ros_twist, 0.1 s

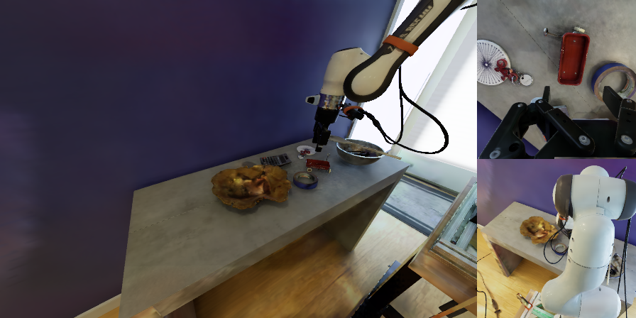R 487 156 124, 5 1 -100, -72 69 -3, 76. Camera 135 744 445, 74 -42 -53, -51 -86 -3

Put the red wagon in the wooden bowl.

twist: {linear: {x: -0.006, y: -0.004, z: -0.052}, angular: {x: 0.00, y: 0.03, z: 0.03}}
gripper: {position: 0.076}
